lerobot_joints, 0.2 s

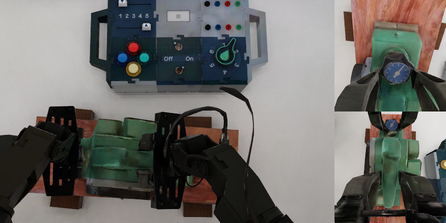R joints 33 8 14 30 50 110, 332 29 204, 5 51 -86, 100 -7 2, 32. L joints -20 8 19 1 62 -112, 346 159 161, 0 0 -100, 100 -3 0, 39. Camera 295 -14 907, 17 -1 -98, -1 -100 0
{"right_j1.pos": 32.6, "right_j2.pos": 8.3, "right_j3.pos": 14.2, "right_j4.pos": 30.1, "right_j5.pos": 49.9, "right_j6.pos": 109.9, "right_grip.pos": 45, "left_j1.pos": -20.1, "left_j2.pos": 8.2, "left_j3.pos": 19.3, "left_j4.pos": 0.8, "left_j5.pos": 61.7, "left_j6.pos": -111.9, "left_grip.pos": 56}

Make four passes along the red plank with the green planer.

{"right_j1.pos": 37.4, "right_j2.pos": 10.9, "right_j3.pos": 7.3, "right_j4.pos": 29.0, "right_j5.pos": 48.8, "right_j6.pos": 114.7, "right_grip.pos": 0, "left_j1.pos": -14.0, "left_j2.pos": 5.4, "left_j3.pos": 21.3, "left_j4.pos": 1.2, "left_j5.pos": 60.9, "left_j6.pos": -106.3, "left_grip.pos": 0}
